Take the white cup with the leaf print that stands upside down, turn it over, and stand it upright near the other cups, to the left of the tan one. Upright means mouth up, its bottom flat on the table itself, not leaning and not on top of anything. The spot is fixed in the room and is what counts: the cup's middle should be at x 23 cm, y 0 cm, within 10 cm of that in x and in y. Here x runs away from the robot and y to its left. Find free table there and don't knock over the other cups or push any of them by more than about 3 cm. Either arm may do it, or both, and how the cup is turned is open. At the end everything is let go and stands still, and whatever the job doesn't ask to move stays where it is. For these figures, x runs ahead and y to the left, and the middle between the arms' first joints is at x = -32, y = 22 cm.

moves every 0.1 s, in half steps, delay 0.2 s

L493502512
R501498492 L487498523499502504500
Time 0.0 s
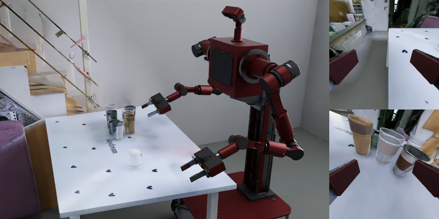C520 R465703802413537467456471585092e594683871 L523700594413536467464500593091e658695647

R501498492 L476502547499504508500
R500498496 L467504565498506510500
R500496496 L458506585498508512500
R500498496 L451508597498508512500
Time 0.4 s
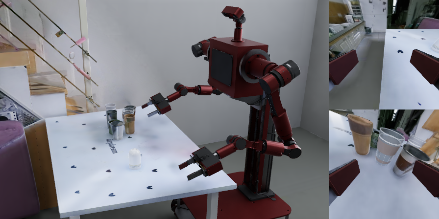C520 R465703802413537467456470585092e594683871 L519701604411532469467499594091e656695655

L446510606498508512500
L442510611497510514500
L438512614496510516500
L437512611496508516500
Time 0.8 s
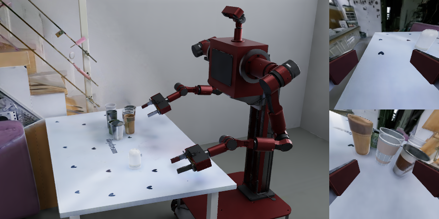C520 R465703802413537467456470585092e594683871 L507705627406524476475499597091e650693673

L439512601497508514500
L436512596498508512500
L439510578498508512500
L443510560500506511500
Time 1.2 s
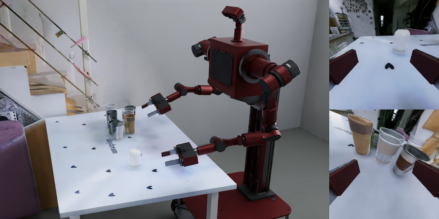C520 R465703802413537467456470585092e594683871 L495710650403514482482500598091e640688689

L454502532499504508500
L465502513
L480496503
L494494498
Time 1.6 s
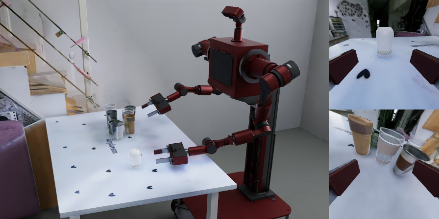C520 R465703802413537467456470585092e594683871 L485713659401509486486500599091e631685694

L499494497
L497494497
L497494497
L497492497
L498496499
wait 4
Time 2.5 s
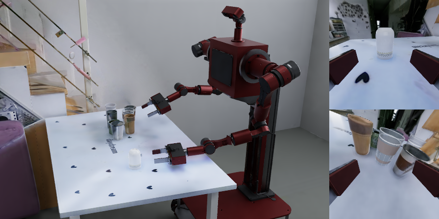C520 R465703802413537467456470585092e594683871 L484712660401509486486500599091e628685694

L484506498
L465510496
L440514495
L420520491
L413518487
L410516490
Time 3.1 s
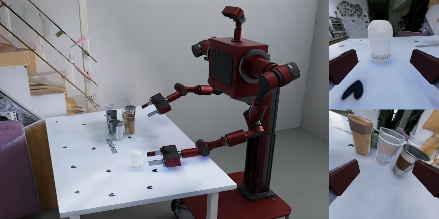C520 R465703802413537467456470585092e594683871 L473716658401509486486500599091e617685692

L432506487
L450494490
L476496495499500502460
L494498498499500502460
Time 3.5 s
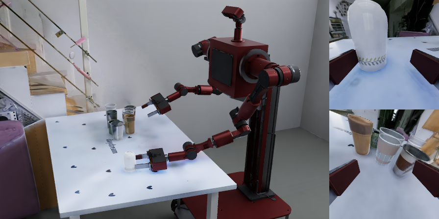C520 R465703802413537467456470585092e594683871 L458719655401509485485500599092e602683689

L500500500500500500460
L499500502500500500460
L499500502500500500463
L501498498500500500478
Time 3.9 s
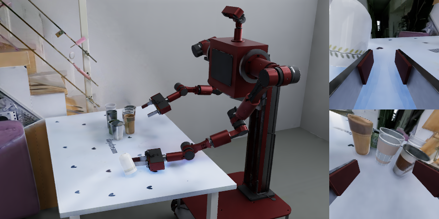C520 R465703802413537467456470585092e594683871 L457718656401508485485500599022e600682688

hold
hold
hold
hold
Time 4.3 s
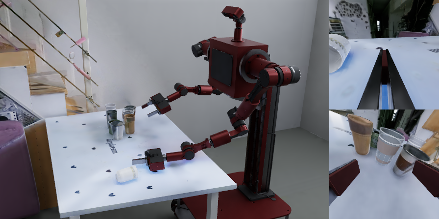C520 R465703802413537467456470585092e594683871 L457718656401508486486500599000e600682689

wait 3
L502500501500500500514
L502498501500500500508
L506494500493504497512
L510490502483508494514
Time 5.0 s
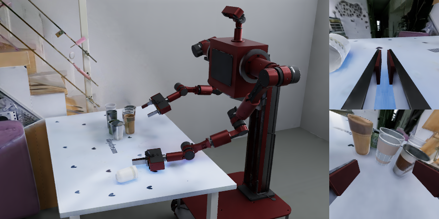C520 R465703802413537467456470585092e594683871 L457718656401508486486500599008e601683688

L514486503472512490524
L517486500463516486521
L518482496452520484526
L522484493445522482521
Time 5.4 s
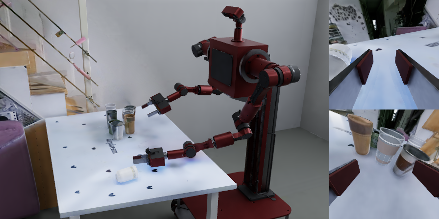C520 R465703802413537467456470585092e594683871 L459715657401513493495520598043e607688679

L522480491437526479522
L523478489431528474518
L523476485424530474513
L519476477424532474509
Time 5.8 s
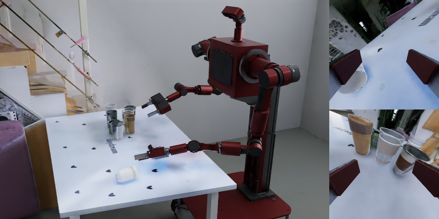C520 R465703802413537467456470585092e594683871 L464711655404529501519561577082e611695648

L519474477423534471500
L517470472419534472500
L514472469419534472500
L511472464421532473500e422442452
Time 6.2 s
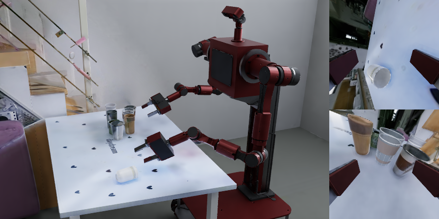C520 R465703802413537467456470585092e594683871 L468706650414550501549584523091e598688613

L509476469422532473500e433456484
L507480469424530474500
L504484465428530475500
L499486468432530477500e452468503
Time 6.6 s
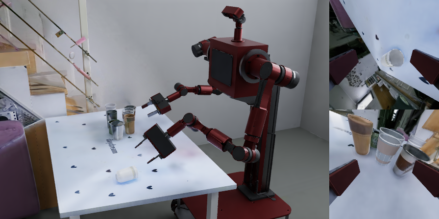C520 R465703802413537467456470585092e594683871 L471701644425564487563566460091e583676602

L499498468440526478500e471490521
L498508476448522480500
L494512481452518484500
L494516487459516485500e494518538
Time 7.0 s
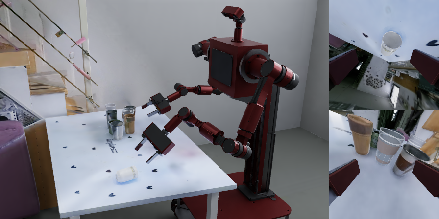C520 R465703802413537467456470585092e594683871 L471701636432567470560527424091e574670603

L496516494470512489500e502522535
L496514499481508493500
L497510501491506497500
L500506500e517528528
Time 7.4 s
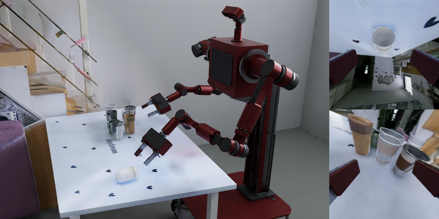C520 R465703802413537467456470585092e594683871 L469704633434564460553502415091e572672608

Le519528529
L502504505
hold
hold
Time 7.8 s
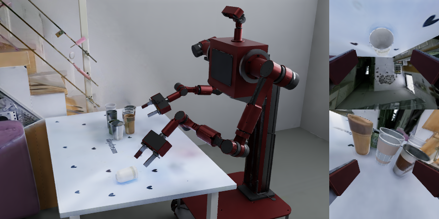C520 R465703802413537467456470585092e594683871 L469705633434564459552500415091e574675611

hold
hold
L496504500
L489508502500498500500
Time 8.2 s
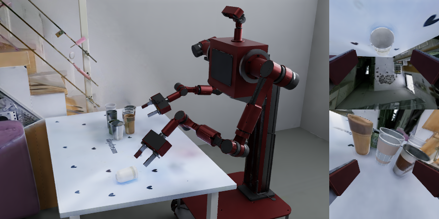C520 R465703802413537467456470585092e594683871 L469705633434564460552500415091e574675611

L480516497e506522541
L473524492500498500500e512528549
L470532484
L466532483
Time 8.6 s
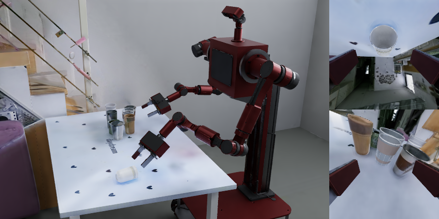C520 R465703802413537467456470585092e594683871 L465708632435564459553500415091e574677615

L466534481e501510532
L466532477e501512537
L470530482
L473526486
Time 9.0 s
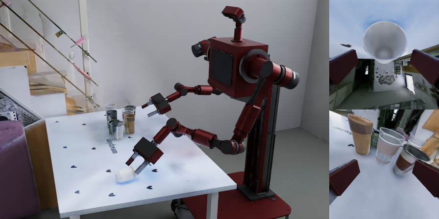C520 R465703802413537467456470585092e594683871 L458716628435564459553500415091e574678620

L481518489
L488510491e497502520
L493504495500498500460e501506520
L497502501500498500460
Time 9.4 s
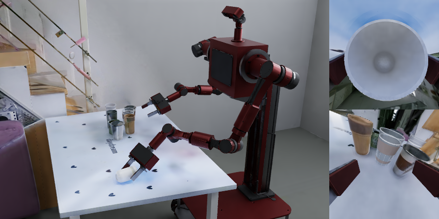C520 R465703802413537467456470585092e594683871 L453719625435563459553500415091e573678623

L499500502500500500460
L502502501500500500460
L502502501500500500460
L500500500500500500460
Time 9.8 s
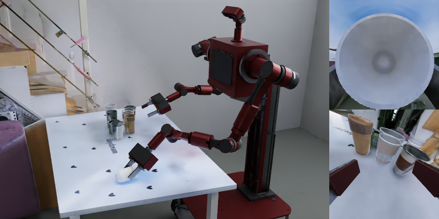C520 R465703802413537467456470585092e594683871 L453720625435563458554500416063e573678624

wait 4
L500492500
L499482502
L501468509
L500456517
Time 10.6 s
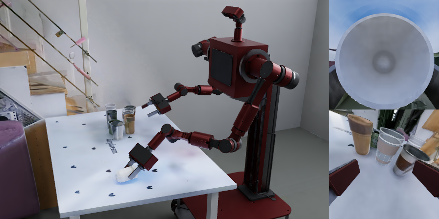C520 R465703802413537467456470585092e594683871 L453719625435564458554500416063e572678625

L499452538506494500490
L499450555513490499490
L499452577524482498490
L501458590533472497490e460476596
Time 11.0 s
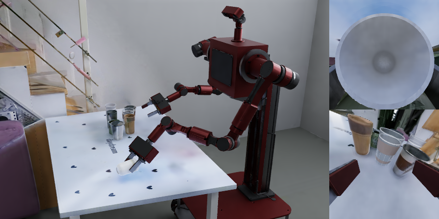C520 R465703802413537467456470585092e594683871 L454710633438566459557503418063e569676632

L499466604544464495490e456464612
L499470617553460496490
L501476624559456496490
L499482630562452493490
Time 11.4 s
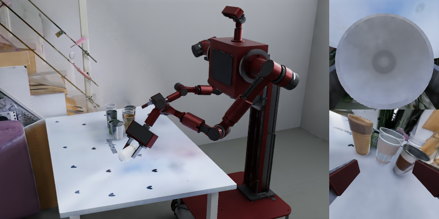C520 R465703802413537467456470585092e594683871 L453702654449580467577525441063e560669651

L500488632567448493490
L500490637569446494490
L499496634569446494490
L499500630569448494490
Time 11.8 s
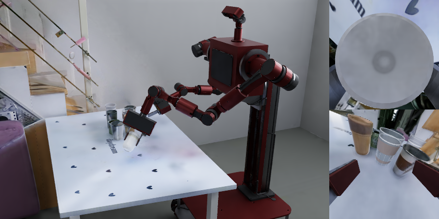C520 R465703802413537467456470585092e594683871 L454700682462592493592538494063e555658671

L501506624564450494490
L500512620562452495490
L501516611555458495490e527512531
L502518603549462495490e528518523
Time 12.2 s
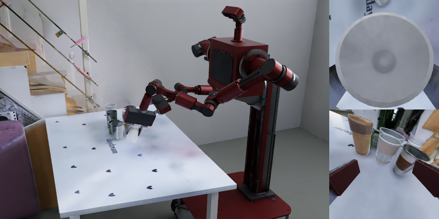C520 R465703802413537467456470585092e594683871 L453700709462589523585524547063e558653684

L501526588539470498490
L502530580531476497490
L501530560520486497490
L501534543509494499490e503514491
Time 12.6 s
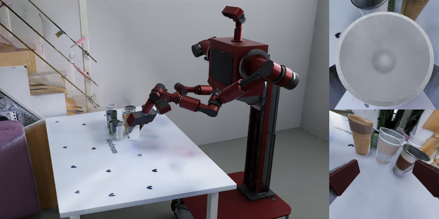C520 R465703802413537467456470585092e594683871 L453705729456580540570503571063e563655689

L500528523e499516480
L501520509
L501510503
hold
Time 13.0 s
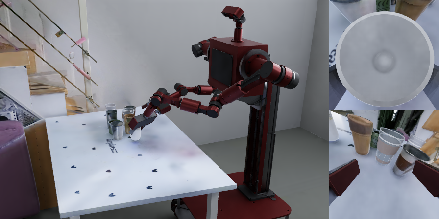C520 R465703802413537467456470585092e594683871 L454712735456579542568499573063e564657689

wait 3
L500502500
L500506500
L500508500
L500508500
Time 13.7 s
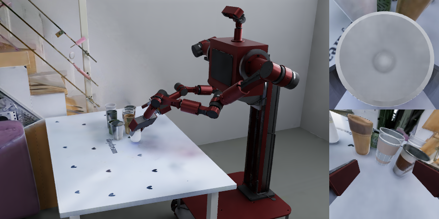C520 R465703802413537467456470585092e594683871 L453712735455579542568500573063e564657689

L500504500e496510482
L500504500e495512479
L501510498
L501510498
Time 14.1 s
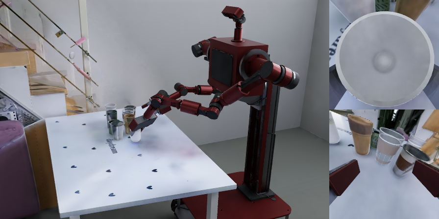C520 R465703802413537467456470585092e594683871 L454713736455579543568499573063e563658687

L500504500
L500500500
hold
hold
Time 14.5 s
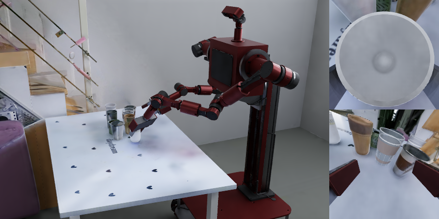C520 R465703802413537467456470585092e594683871 L453713736455578543568499573063e563659686

hold
L500502500500500500530
L500500500500500500530
L500500500500500500519
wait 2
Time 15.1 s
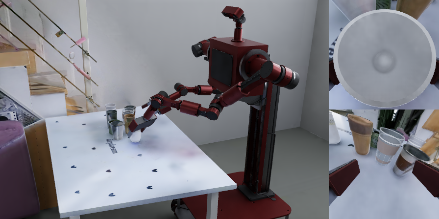C520 R465703802413537467456470585092e594683871 L453714736455579543568499573092e563659686

hold
L507486494
L513472488
L525452479
L532436471
L533432468e516524491
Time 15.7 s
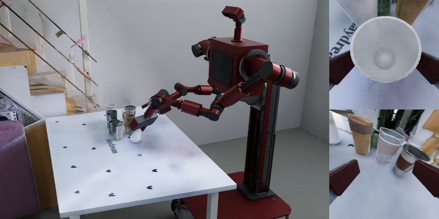C520 R465703802413537467456470585092e594683871 L456708733455579542568500573092e565661687

L535434468e508522484
L526446476
L518466481
L509482493
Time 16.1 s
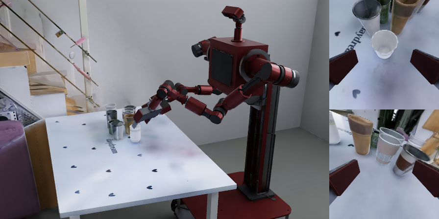C520 R465703802413537467456470585092e594683871 L462693727455578543568500573092e568664687

L503498499
Le497504490
Le497504490
hold
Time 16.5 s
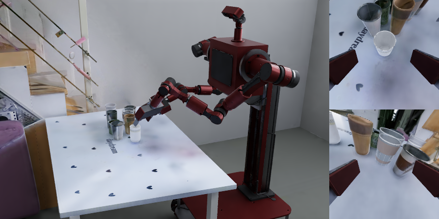C520 R465703802413537467456470585092e594683871 L464691726455578543568499573092e569665687

hold
hold
hold
hold
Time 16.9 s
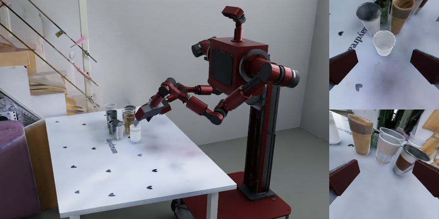C520 R465703802413537467456470585092e594683871 L464692726455579543568499573092e569665686

hold
hold
hold
hold
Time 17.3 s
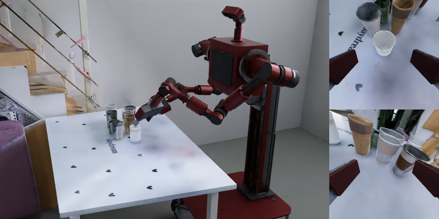C520 R465703802413537467456470585092e594683871 L464692726455579543568499573092e569665686

hold
hold
hold
hold
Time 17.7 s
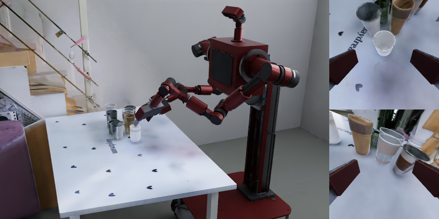C520 R465703802413537467456470585092e594683871 L464692726455579543568499573092e569665686

done
